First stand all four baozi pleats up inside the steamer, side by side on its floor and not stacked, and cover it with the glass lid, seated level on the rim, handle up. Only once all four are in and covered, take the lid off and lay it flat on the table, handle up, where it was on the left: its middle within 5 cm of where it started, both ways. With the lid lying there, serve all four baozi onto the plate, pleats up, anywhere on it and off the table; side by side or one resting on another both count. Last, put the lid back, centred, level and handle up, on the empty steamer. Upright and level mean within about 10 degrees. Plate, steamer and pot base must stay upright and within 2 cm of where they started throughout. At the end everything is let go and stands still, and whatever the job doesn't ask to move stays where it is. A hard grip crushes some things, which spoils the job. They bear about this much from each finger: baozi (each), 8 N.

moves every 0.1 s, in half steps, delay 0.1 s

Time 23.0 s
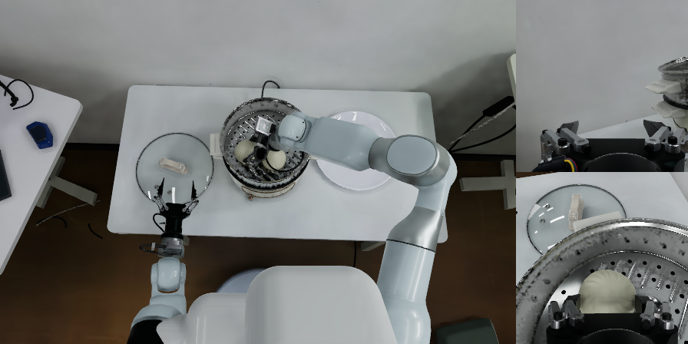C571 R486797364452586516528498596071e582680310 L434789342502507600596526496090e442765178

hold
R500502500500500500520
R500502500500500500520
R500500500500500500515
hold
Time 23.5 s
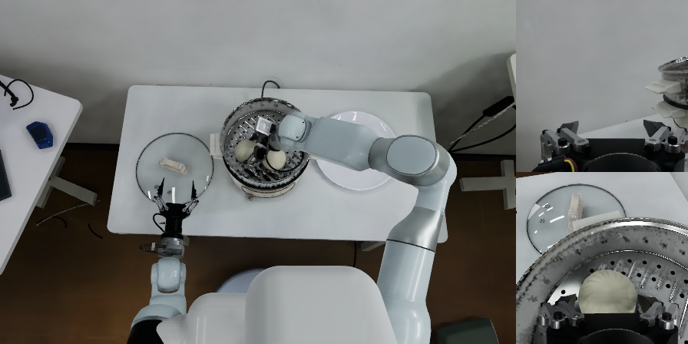C571 R486797364452586516528498596090e582680310 L434789342502507600596526496090e442765178

hold
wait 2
R509474499
R520448498
R541432506500506500500
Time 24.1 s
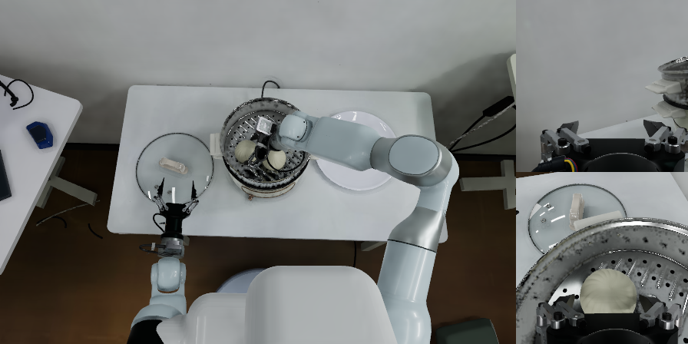C571 R488793364452586516527498596090e585678309 L434789342502507600596526496090e442765178

R559432510500512500500
R566448514500512500500
R569466518501514502500
R569478515500514500500
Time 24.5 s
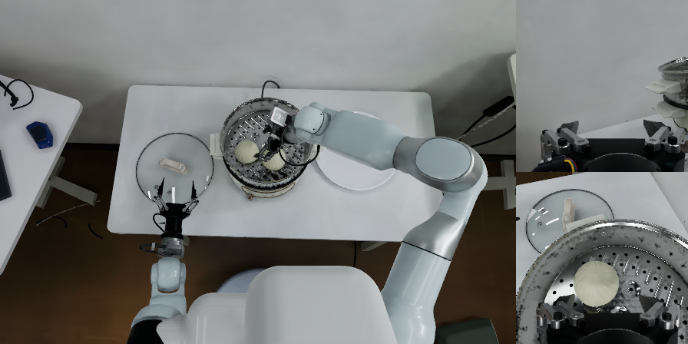C571 R500782366453586520535498594090e594671304 L434789342502507600596526496090e442765178

R571480514500514500500
R570480517500514500500
R572484515498514501500
R572486515498514501500e530478474
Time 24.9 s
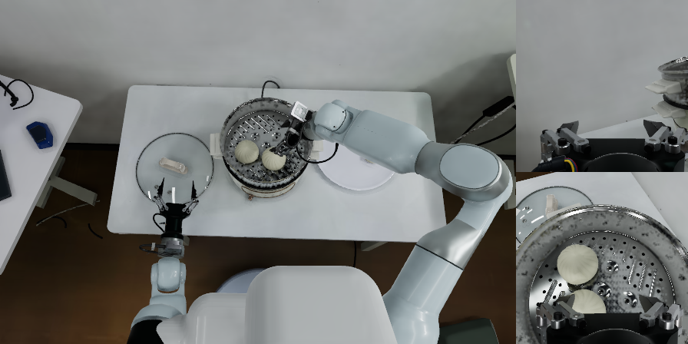C571 R513779370455586524544498590090e602668299 L434789342502507600596526496090e442765178

R572488515500516500500e528478473
R572488515502514499500
R569490515500514500500
R572494515500514500500
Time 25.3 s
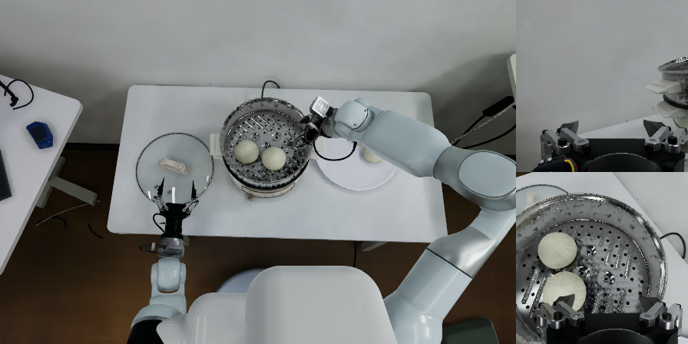C571 R527777373458586528552498585090e608666294 L434789342502507600596526496090e442765178

R572496515500514500500
R575498516500514500500
R573498517500514500500e519492479
R573502517500516500500e516492481
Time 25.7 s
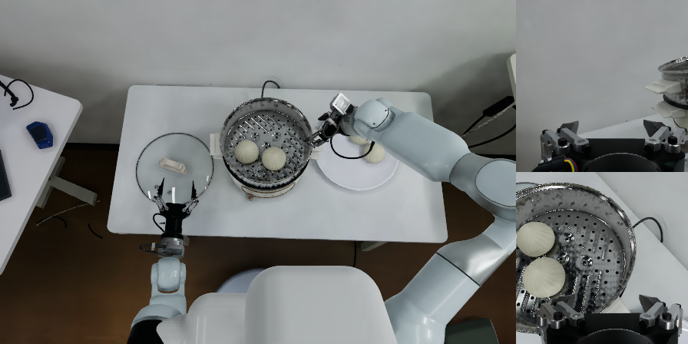C571 R541776376461586532560498580090e614665289 L434789342502507600596526496090e442765178

R573504517500516500500
R571510518500514500500
R570516517500516500500
R569526515500516500500
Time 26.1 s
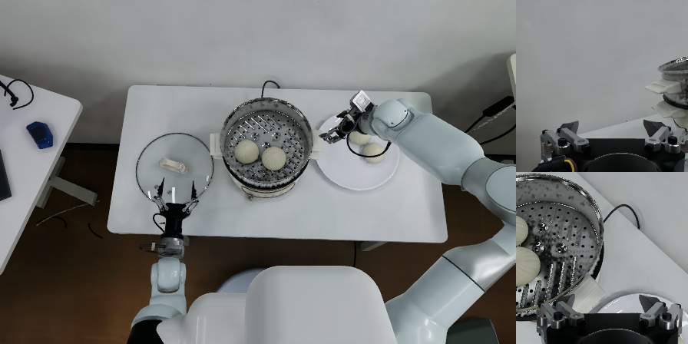C571 R555778380464586536568497573090e617666286 L434789342502507600596526496090e442765178

R567534512498516501500
R564540511498516501500
R561542511498516501500
R557548509497516500500
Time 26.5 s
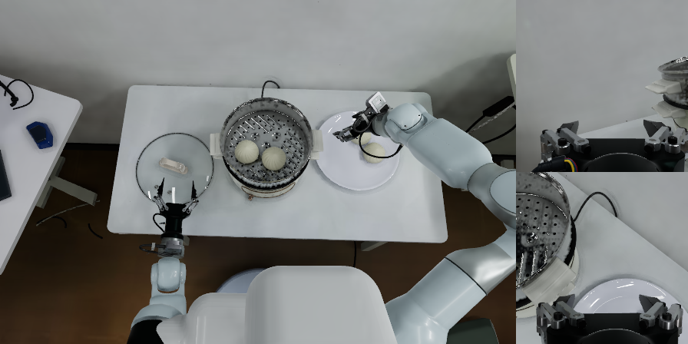C571 R567784383468586540576498565090e620670285 L434789342502507600596526496090e442765178

R556552510499514498500
R549556507500514500500
R548560506498514501500
R547562504497514500500
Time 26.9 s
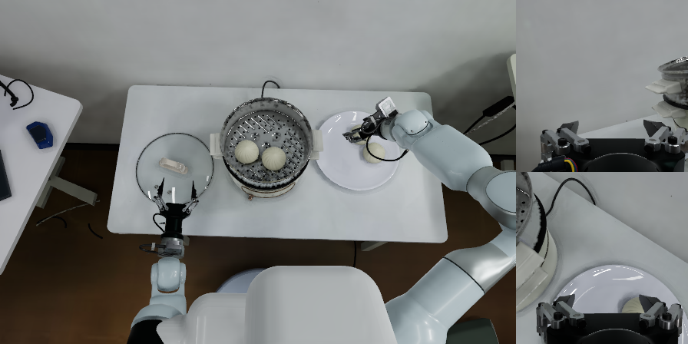C571 R577794385472586543582498558090e621676286 L434789342502507600596526496090e442765178

R546560507499514498500
R541560506500514500500
R538558505498512501500
R521538502497508500500
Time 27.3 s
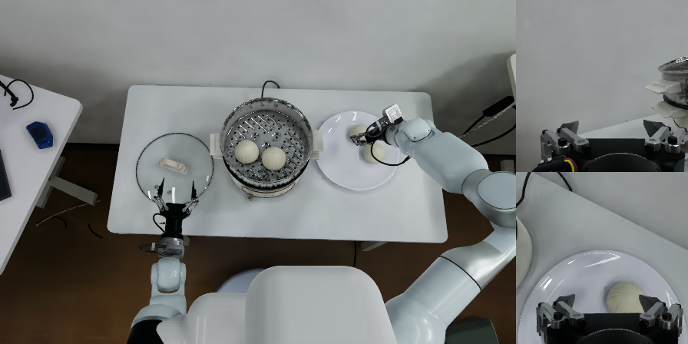C571 R587806387476586545587498549090e621682287 L434789342502507600596526496090e442765178

R518532505500506500500
R517532507500506500500e501530502
R523536501497508500500e503532500
R516526501500506500500
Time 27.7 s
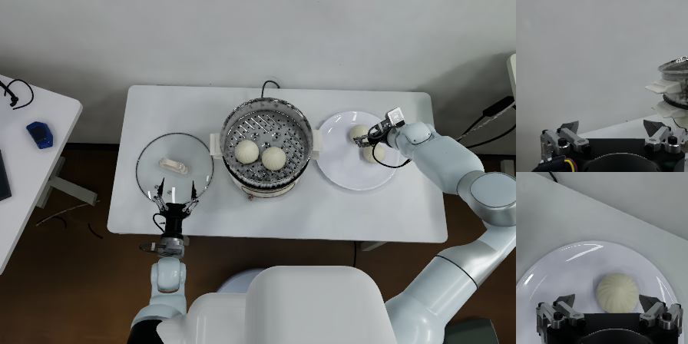C571 R591812388479586546589498545090e621687288 L434789342502507600596526496090e442765178

R513520501500504500500
R511518502500504500500
R510516503
R506514501498502501500
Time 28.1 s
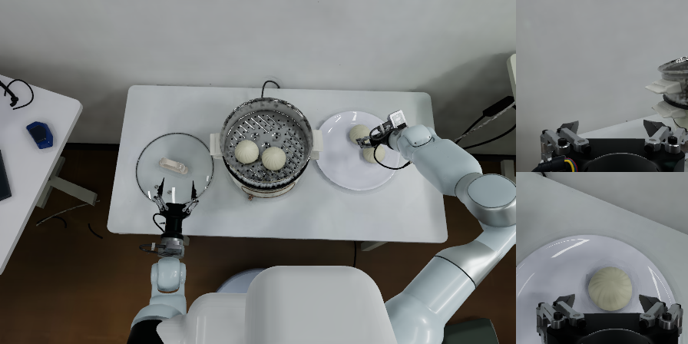C571 R594815388481586547590497543090e621690289 L434789342502507600596526496090e442765178

R504512502500504503500
R505512504
R506514501
R501508502
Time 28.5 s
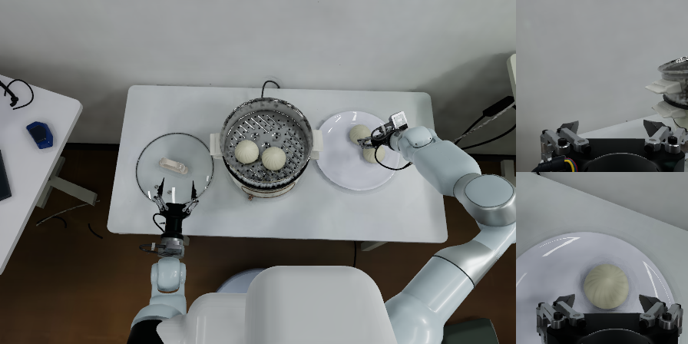C571 R596817389481586547591498541090e620692289 L434789342502507600596526496090e442765178

R497504500
R496502501
R496500501
R496500501
R496500501
R496500501
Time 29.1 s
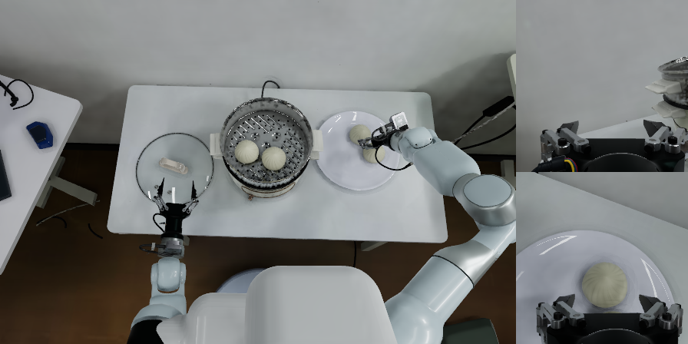C571 R596818389481586547591498541090e620692289 L434789342502507600596526496090e442765178

hold
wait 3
R494520512
R490542524
R485558528
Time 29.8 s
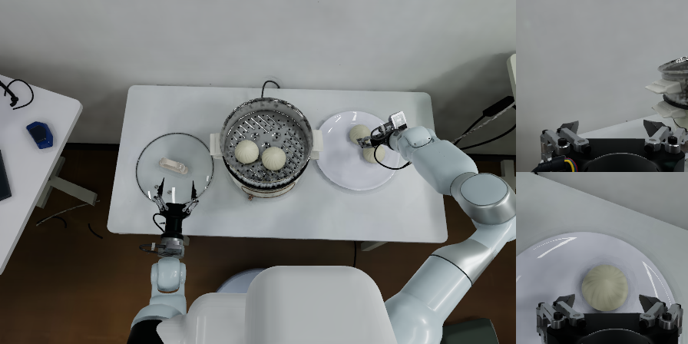C571 R595821391480586547591499541090e617696292 L434789342502507600596526496090e442765178

R483564529
R486552522
R489540515
R494520509499502498479
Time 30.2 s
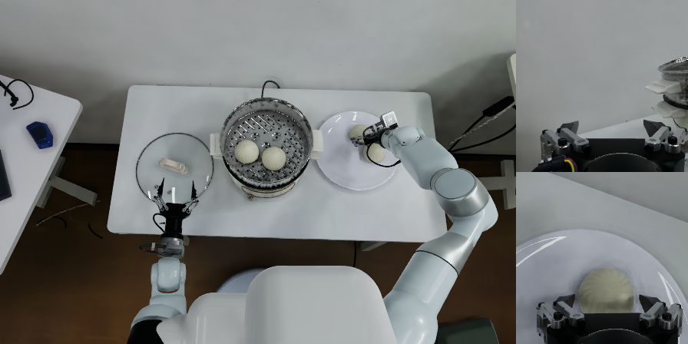C571 R592831396480586547591499541090e611704296 L434789342502507600596526496090e442765178

R497508502499502498479
R500500500500500500485e505506497
R502500499500500500495
R505502497
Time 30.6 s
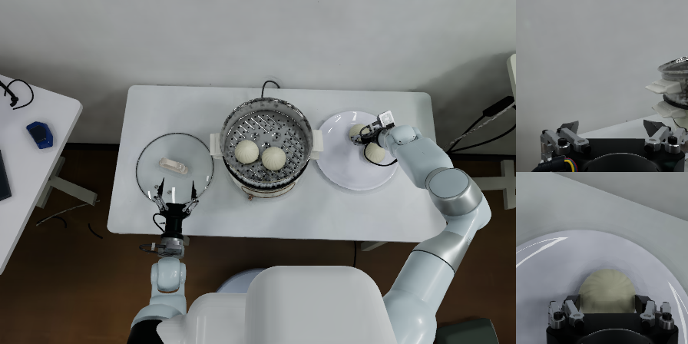C571 R591832397481586547591499540071e610705297 L434789342502507600596526496090e442765178

R506502498
R506502498
R503478498
R502454499
R493418505
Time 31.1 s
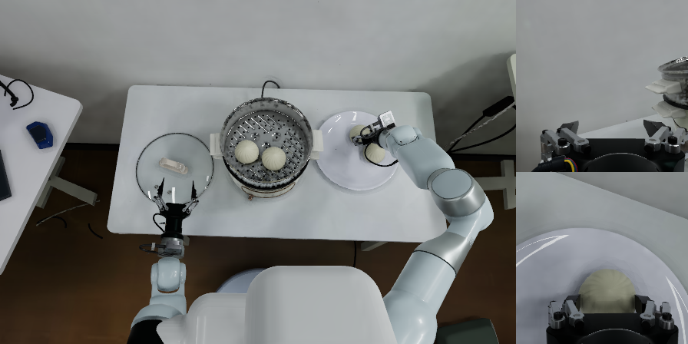C571 R592829396481587546592499540071e612702296 L434789342502507600596526496090e442765178

R486398508
R481408508
R480428507e526468477
R487462502e518488485
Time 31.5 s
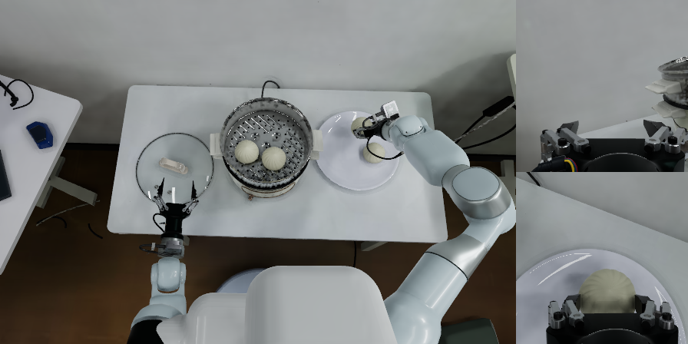C571 R589813395482587546592498540071e616693293 L434789342502507600596526496090e442765178

R492482506
R500496503
R498496504
R498496504
R498496504
R500496503
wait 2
R483476500
R464456498
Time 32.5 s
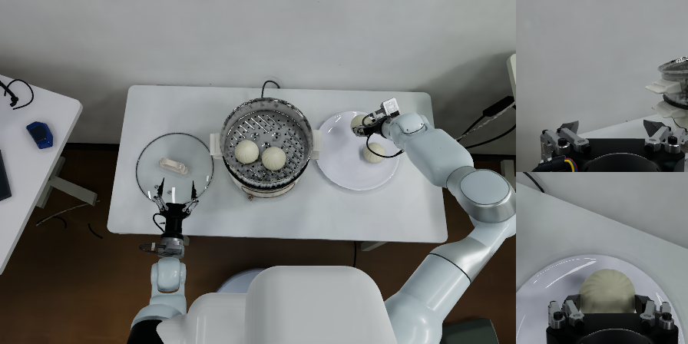C571 R588810396482587546592498540071e618690291 L434789342502507600596526496090e442765178

R441426500
R432410497501502502500
R423402498
R418404499501502502500
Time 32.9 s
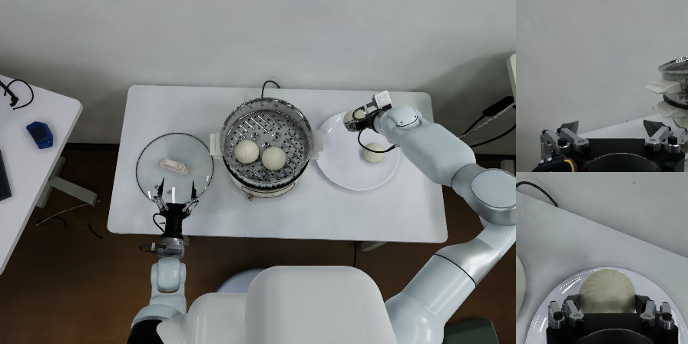C571 R575795395482587546592498538071e619683290 L434789342502507600596526496090e442765178

R420418497
R416430498
R421450495503500500500e472458515
R426460496e467458519
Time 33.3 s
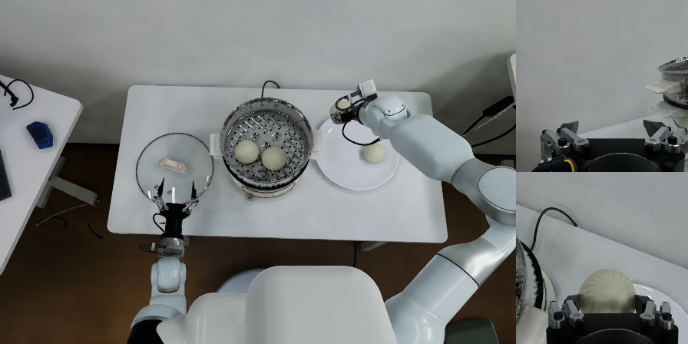C571 R561781394483586548593499536071e617676290 L434789342502507600596526496090e442765178

R433470491
R431474495
R427480493500500500500
R424484492e455474527
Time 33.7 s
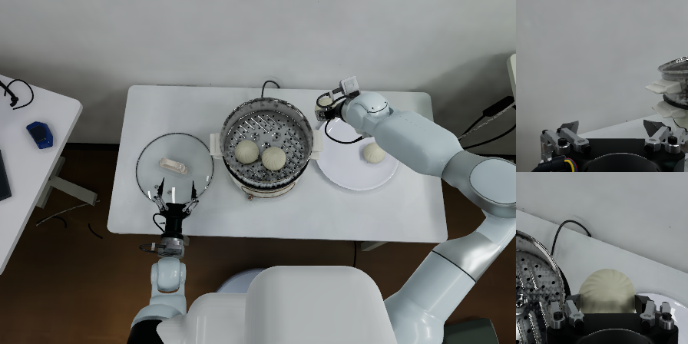C571 R548776393484586548594498535071e611671294 L434789342502507600596526496090e442765178

R421490492e449474528
R425494491
R425500491499500498500
R421502492
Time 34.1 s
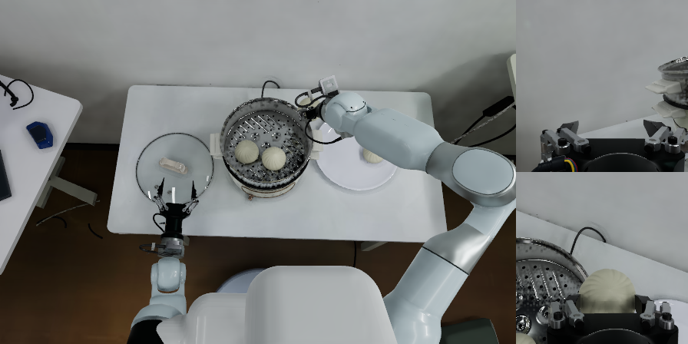C571 R534774392484586548594498534071e603668298 L434789342502507600596526496090e442765178

R420506490
R423506491
R424508492500500500500
R424510492
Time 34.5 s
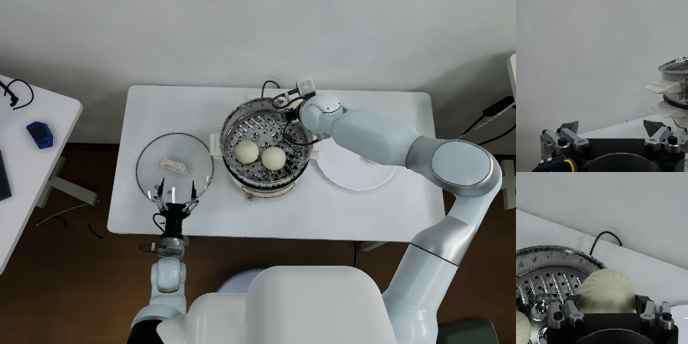C571 R520774391485586549594498534071e594668303 L434789342502507600596526496090e442765178

R424514490e444504525
R425516491498500501500e444510525
R428522492
R428528492499500498500
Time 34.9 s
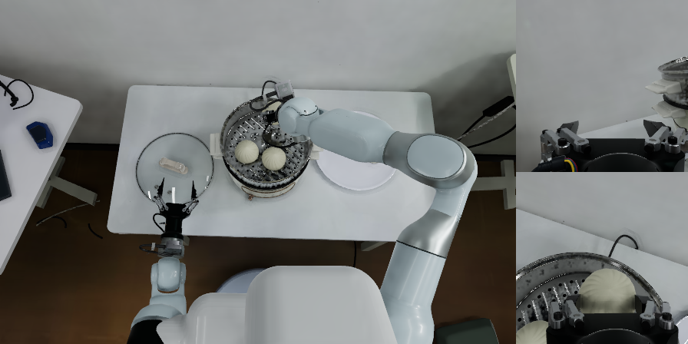C571 R506777390484586548594499533071e584671308 L434789342502507600596526496090e442765178

R437542490
R444552490e466556521
R469538490e488550514
R479540491
